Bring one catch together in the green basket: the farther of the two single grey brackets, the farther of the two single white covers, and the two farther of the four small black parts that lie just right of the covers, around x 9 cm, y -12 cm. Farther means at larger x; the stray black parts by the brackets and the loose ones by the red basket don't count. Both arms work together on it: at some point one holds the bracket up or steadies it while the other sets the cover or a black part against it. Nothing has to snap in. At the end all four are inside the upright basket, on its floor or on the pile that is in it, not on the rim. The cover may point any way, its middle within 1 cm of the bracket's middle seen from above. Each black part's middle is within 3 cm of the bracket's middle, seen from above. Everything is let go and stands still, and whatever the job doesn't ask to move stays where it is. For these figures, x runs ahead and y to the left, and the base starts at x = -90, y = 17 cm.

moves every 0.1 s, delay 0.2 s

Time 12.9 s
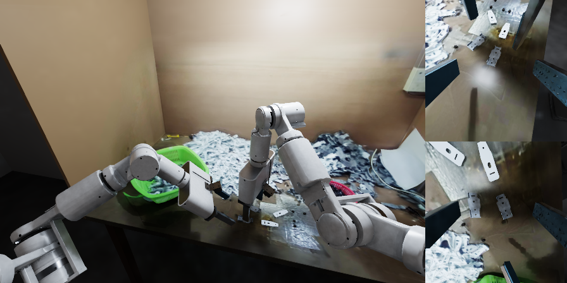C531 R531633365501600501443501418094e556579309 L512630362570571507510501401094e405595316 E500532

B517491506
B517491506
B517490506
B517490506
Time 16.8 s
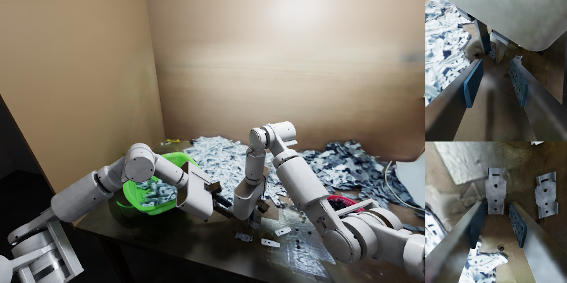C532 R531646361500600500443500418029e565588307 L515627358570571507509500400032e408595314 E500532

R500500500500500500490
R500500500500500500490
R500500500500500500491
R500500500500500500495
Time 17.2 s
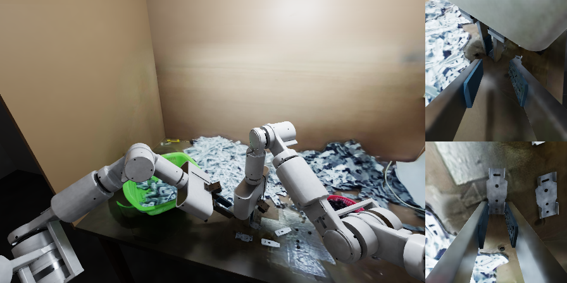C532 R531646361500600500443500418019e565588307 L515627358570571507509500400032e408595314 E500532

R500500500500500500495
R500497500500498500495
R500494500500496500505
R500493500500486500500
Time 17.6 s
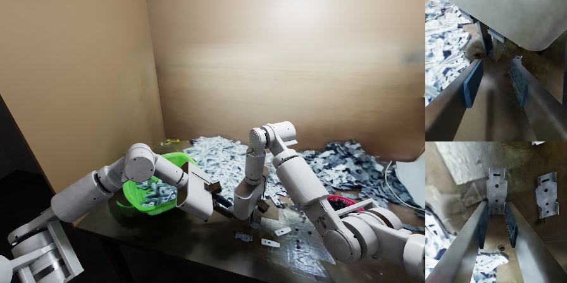C532 R531646361500600500443500418019e565588308 L515627358570571507509500400032e408595314 E500532

R500492499500478500500
R503494498500477500500e514497508
R505497496500475500500e517500507
R505502497500475499500
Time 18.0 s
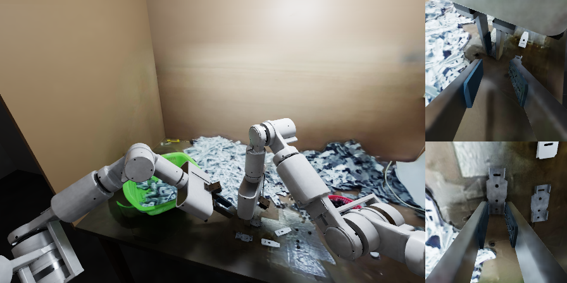C532 R531643361500600500465500406019e566587309 L515627358570571507509500400032e408595314 E500532

R503506498500476499500
R502507499500483500500
R501507500500489500500
R500505500500494500500
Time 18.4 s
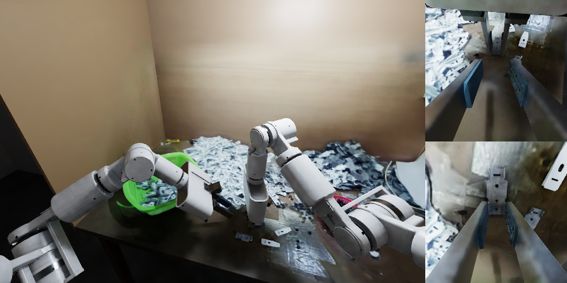C532 R533644359501600500503500400019e571588311 L515627358570571507509500400032e408595314 E500532

R500503500e506497503
R500501500e506497503
hold
hold
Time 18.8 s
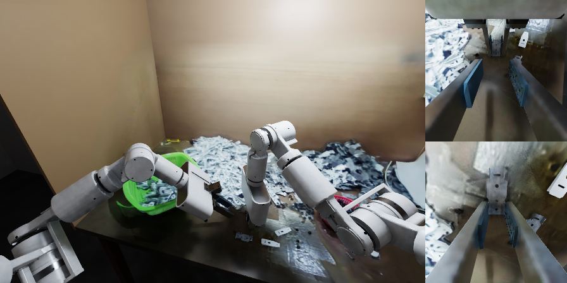C532 R532646359501600500509500400019e573588311 L515627358570571507509500400032e408595314 E500532

hold
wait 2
R500500500500500500514
R500500500500501500510
hold
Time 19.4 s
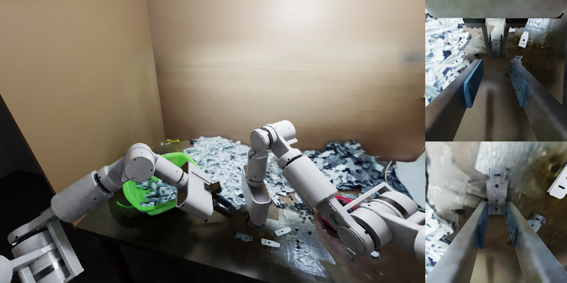C532 R533646360501600500509500400026e573588311 L515627358570571507509500400032e408595314 E500532

hold
hold
hold
hold
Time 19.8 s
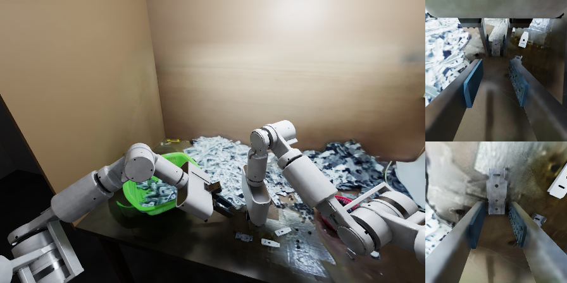C532 R533646360501600500508500400030e574588312 L515627358570571507509500400032e409595314 E500532

R501492499500499500500 L507503501
R502485499500498500500 L515505501
R518483495500494500500 L528509502
R534483491500490501500 L539513503
R541488489500490501500 L535518502
R543493488499490500500 L529523501
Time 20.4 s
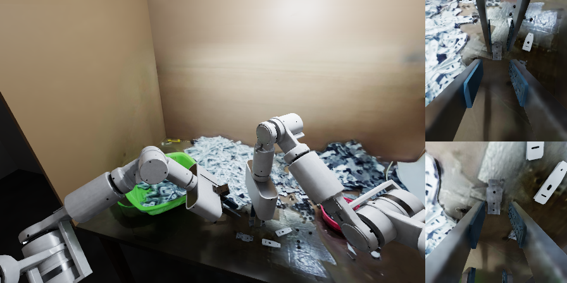C532 R540639358500600501517501402030e580590313 L525632359570571507510500400032e416595314 E500532

R539505489500492500500 L518519501
R533514491500494500500e537517497 L509512500
R521515494499497500500e526510497 L504506500
R510512497
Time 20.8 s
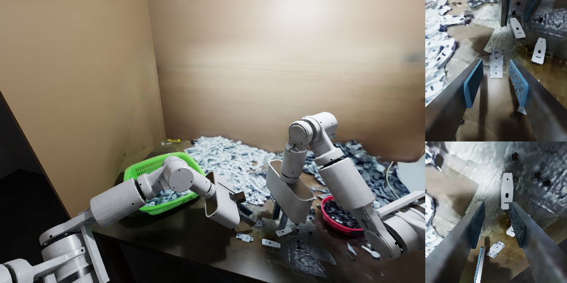C532 R556640352500600499530499405030e593596313 L534640360570571507509500400032e425595312 E500532

R504506499
R501502499
hold
hold
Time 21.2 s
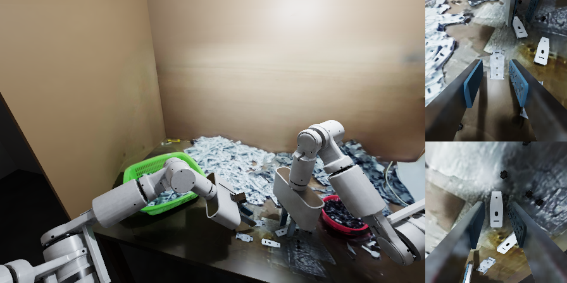C532 R559643352500600499530499405030e598599312 L534640360570571507509500400032e426595312 E500532

hold
R502502501501499499500 L499503499501501500500
R503503501 L499506499
R502505501 L499507499
R501506501 L500507499
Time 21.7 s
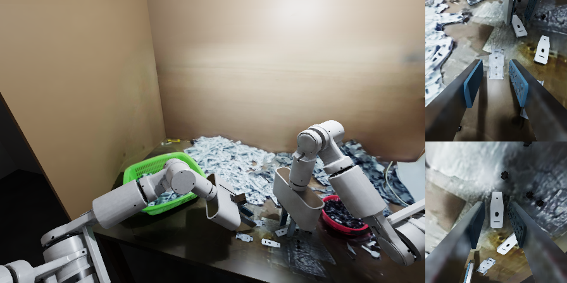C532 R559644352500600500531500405030e599599312 L534641359570571506508501400032e426596312 E500532

R501504500 L500506500
R500503500e507498501 L500504500
Re507497502
hold
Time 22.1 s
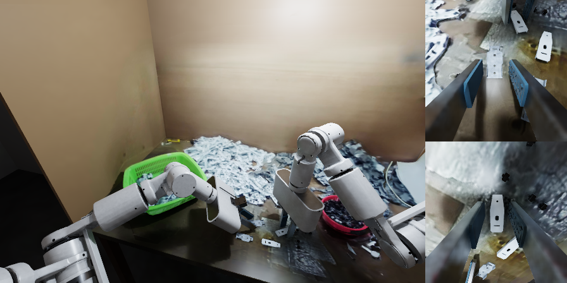C532 R560646352501600500531500405030e600600312 L534644359570571506508501400032e426597311 E500532

hold
hold
hold
L500501500
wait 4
R500500500500500500495 L499500500500500501495
R500499500500500500495 L500500500500500501495
R500500500500500500490 L500500500500500500490
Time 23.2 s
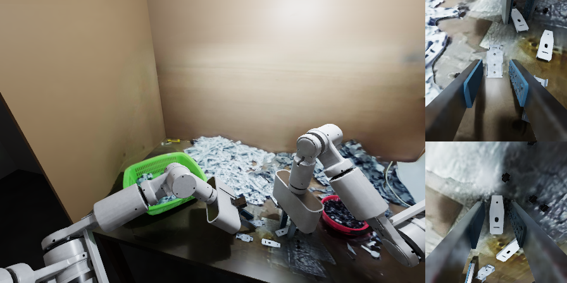C532 R560646352501600500532500405027e601600312 L534644359570571506508501400029e426597311 E500532

R500500500500500500490 L500500500500500500490
R500500499500500500490 L500500500500500500490
R500500500500500500491 L500500500500500500490
R500500500500500500493 L500500500500500500491
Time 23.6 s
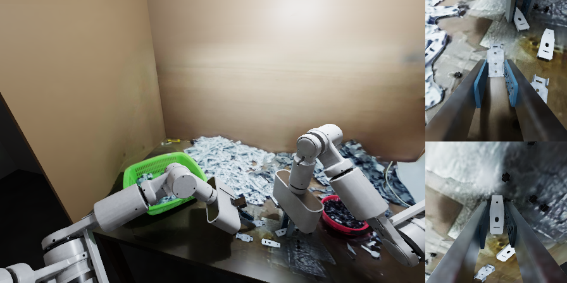C532 R560646352501600500531500405016e601600312 L534644359570571506508501400019e426597311 E500532

R500499500500500500495 L500500500500500500495
R500500500500500500495 L500500500500500500495
R500495500500500500505 L500497500500499500495
R500489500 L500494500500499500505
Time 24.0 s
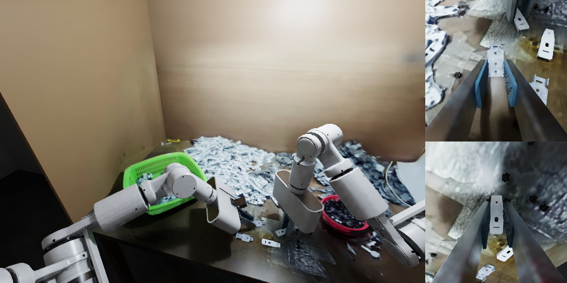C532 R560646352501600500531500405015e601599312 L534644359570571506508501400019e426597311 E500532

R498480506500497500500 L501491501500493500500
R496474511500495500500 L503490501500486500500
R491484521500493501500 L506493501501484500500
R488496530500492501500 L509495501501483500500
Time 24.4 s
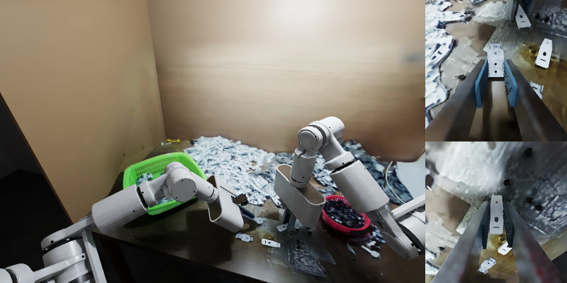C532 R560639355501600500534500406015e599594315 L535640359569571514520500402019e426599310 E500532

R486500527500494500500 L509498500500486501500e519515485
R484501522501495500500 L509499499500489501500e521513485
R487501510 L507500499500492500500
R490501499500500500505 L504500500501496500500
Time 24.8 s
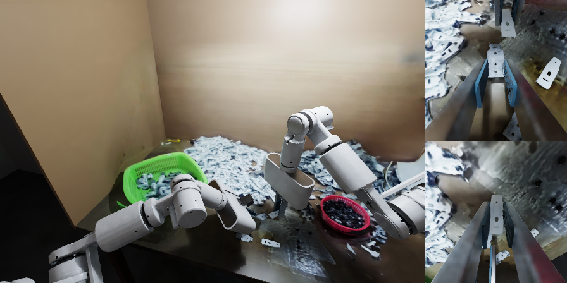C532 R554638366500600500544500410012e594585318 L538639360563572530542501409019e430604306 E500532

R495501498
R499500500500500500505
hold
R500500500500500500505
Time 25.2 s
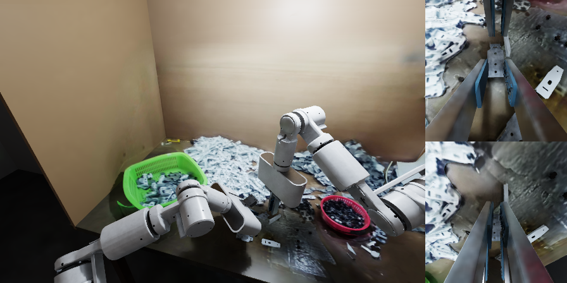C532 R551638366500600500545500411007e591583318 L539640360562572533545502411019e433605304 E500532

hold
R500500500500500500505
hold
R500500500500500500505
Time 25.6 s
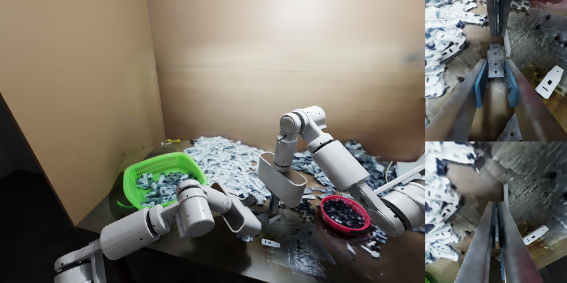C532 R551638366500600500545500411000e591583318 L539640360562572533545502411019e432606304 E500532

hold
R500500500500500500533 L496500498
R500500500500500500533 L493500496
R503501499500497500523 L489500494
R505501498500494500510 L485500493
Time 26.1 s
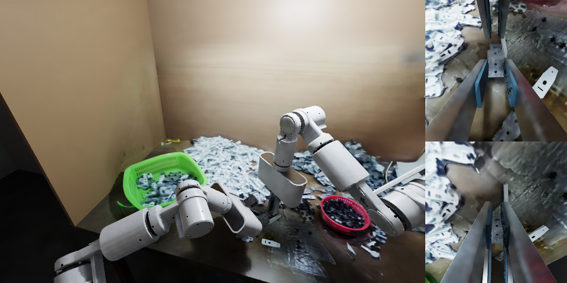C532 R551638366500600500545500411023e591584318 L539639359562571533545501411019e431606304 E500532

R503503499500494500500 L488501495
R503507499500495500500 L492501497e498508494
R502507499 L497501499e502507494
R501508500
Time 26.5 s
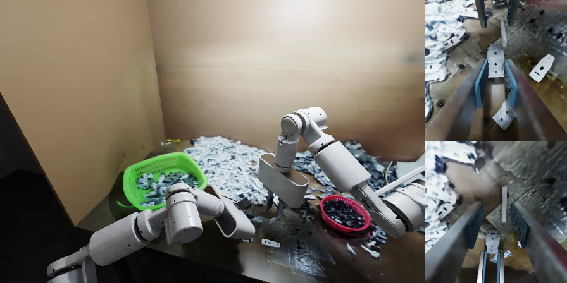C532 R552640365500600501552500415033e592585318 L533639357562571533545502411019e428609303 E500532

R500506500
R500504500
hold
hold
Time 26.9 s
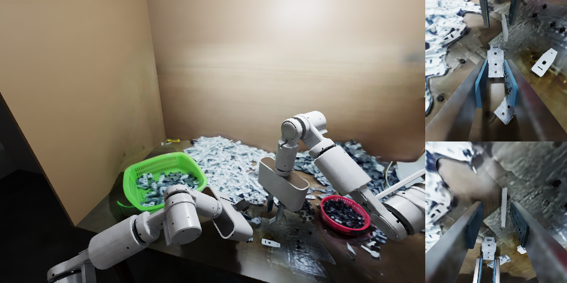C532 R552642365500600501553501415033e593586317 L533640357561572532545502411019e428611302 E500532

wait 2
R499500501
R498500503
R497499504
R497499505
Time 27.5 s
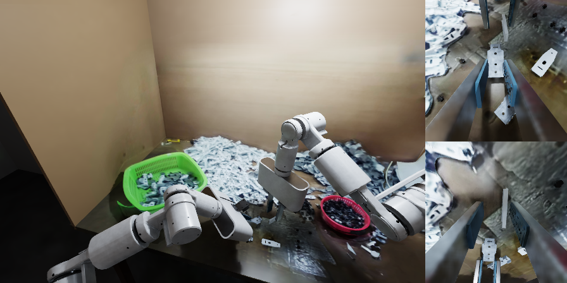C532 R553643366500600500553500415033e593586317 L533640357561572533545502411019e428611302 E500532

R496499505
R496499505
R497500504
R498500503
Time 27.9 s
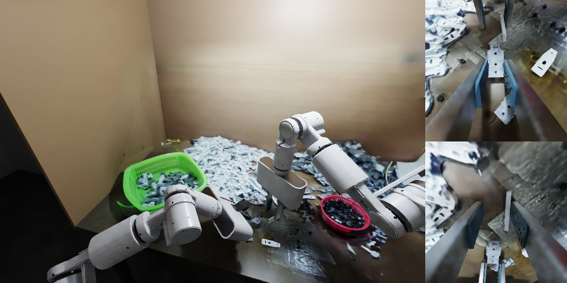C532 R552643368500600500553500415033e591584318 L533640357561572533545502411019e428611302 E500532

hold
hold
hold
hold
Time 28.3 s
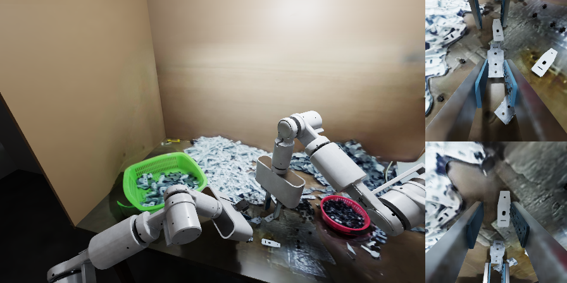C532 R551643369500600500552500415033e590583318 L533640357561572533545502411019e428611302 E500532

R502501498
R505502496
R506504497
R505507497499501499500
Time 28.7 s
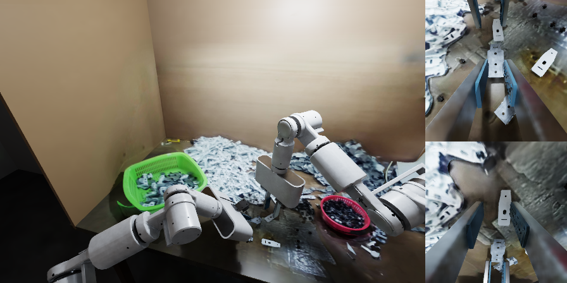C532 R551642368500600501553501415033e591584318 L533640357561572533545502411019e428611302 E500532

R502506498
R500504500
R500502500
hold
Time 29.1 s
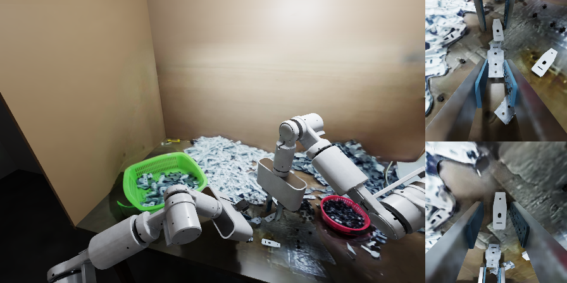C532 R552645367500600500553500415033e592585317 L533640357561572533545502411019e428611302 E500532

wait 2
R500501500
R500503500
R500503500
R500502500
hold
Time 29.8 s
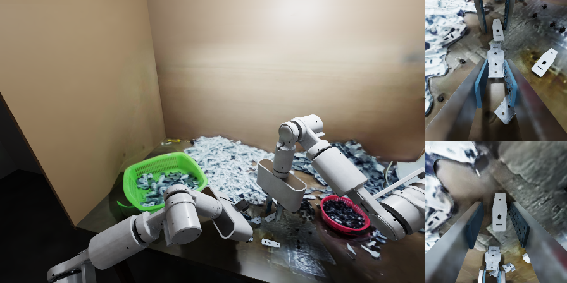C532 R552646367501600500553500415033e592586317 L533640357561572533545502411019e428611302 E500532

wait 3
R502500499
R505500499
R503500500
hold
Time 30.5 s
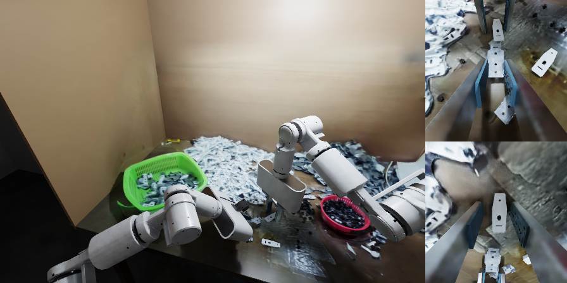C532 R553646367501600500553500415033e592586317 L533640357561572533545502411019e428611302 E500532

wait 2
R500500500500499500495
R500500500500500500495
R500500500500500500490
R500500500500499500490
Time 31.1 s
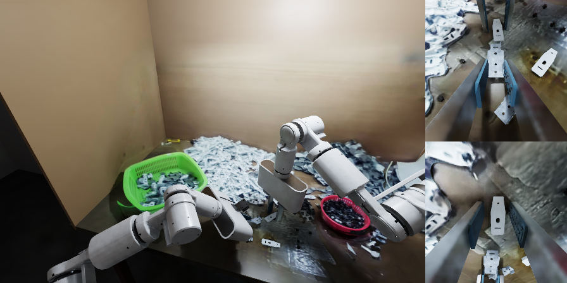C532 R553646367501600500553500415030e593586317 L533640357561572533545502411019e428611302 E500532

R500500500500500500490
R500500500500500500490
R500500500500500500491
R500500500500500500493
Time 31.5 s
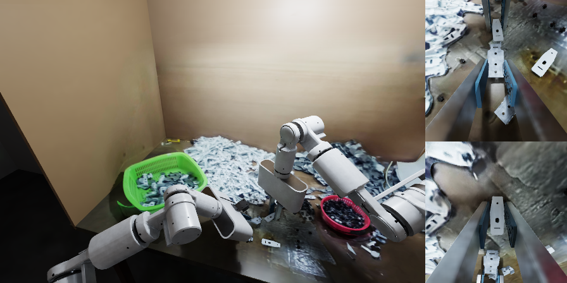C532 R553646367501600500553500415016e593586317 L533640357561572533545502411019e428611302 E500532

R500500500500500500493
R500500500500500500495
R500500500500500500505
R500496500
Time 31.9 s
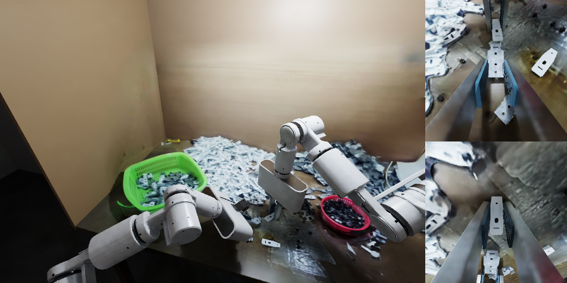C532 R553646367501600500553500415015e593586317 L533640357561572533545502411019e428611302 E500532

R500492500
R500485500500501500500
R499479500500503500500
R491484496501504501500
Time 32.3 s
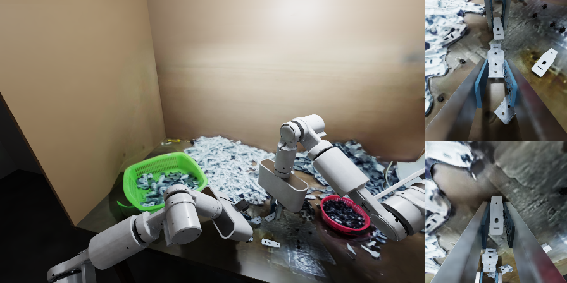C532 R554643367501600500552499415015e592585317 L533640357561572533545502411019e428611302 E500532

R483491493501504501500
R482497492500503500500
R482500492500503500500
R487501494
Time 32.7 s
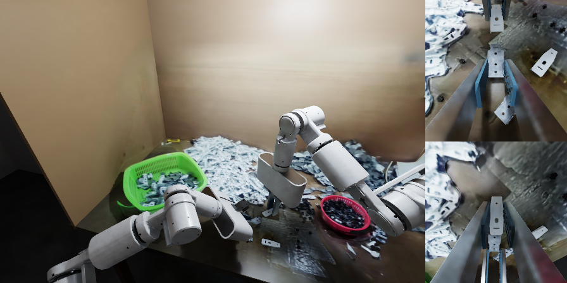C532 R549638365500600501547501412015e590583318 L533640357561572533545502411019e428611302 E500532

R493501496
R497500498
hold
hold
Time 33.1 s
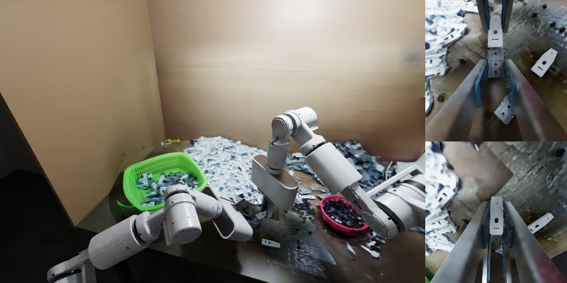C532 R545638363500600501545501411015e587584317 L533640357561572533545502411019e428611302 E500532

hold
R499501500
R498503499
R495504497
R493505496
R490504495
R488502494
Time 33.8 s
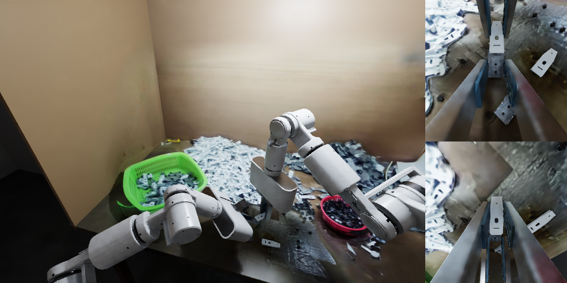C532 R543640362500600500545500411015e586585316 L533640357561572533545502411019e428611302 E500532

R488502494
R488502495
R493503497
R497504499
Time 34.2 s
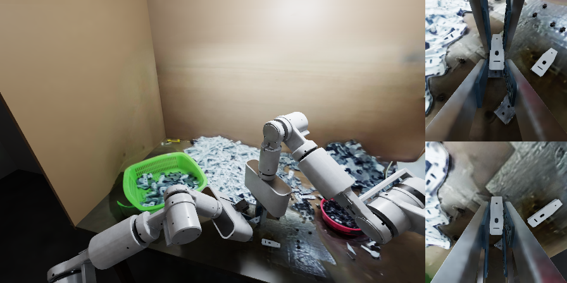C532 R538641359500600501545501411015e583586315 L533640357561572532545502411019e428611302 E500532

R499503500
R500502500
hold
hold
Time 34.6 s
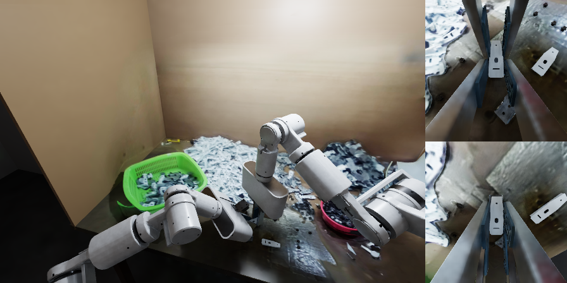C532 R537642359500600501545501411015e582586315 L533641356561572532545502411019e428611302 E500532

hold
hold
R500500500500501500514
R500500500500500500508
hold
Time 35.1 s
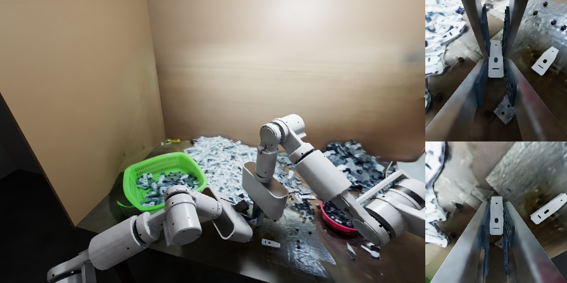C532 R537642359500600501545500411019e582586315 L533641356561572532545501411019e428611302 E500532

hold
hold
hold
hold
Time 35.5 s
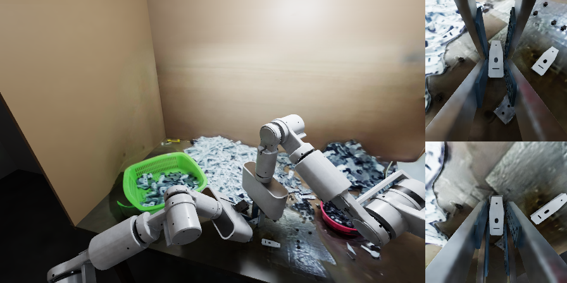C532 R538642359500600501545500411024e582586315 L533641356561572532545501411019e428611302 E500532

R500497500
R500493500
R502488501
R504485502
R514491500
R523498496500501500500
R535501493
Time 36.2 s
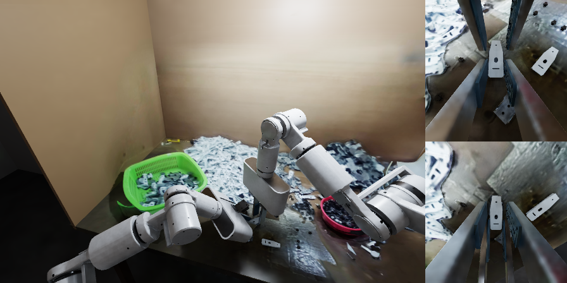C532 R539637359500600501546501411024e585585316 L532641356561572532545501411019e428611302 E500532

R543502492499502500500
R547502492
R546502491500502500500
R539507492
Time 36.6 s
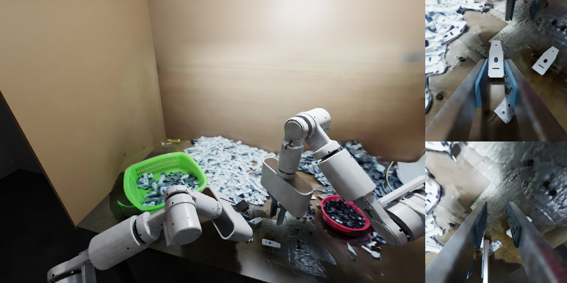C532 R557637356500600500544500410024e597591315 L533641356561572532545501411019e428611302 E500532

R532512494500502499500
R517513497e522505496
R505512499e513501498
R502506500
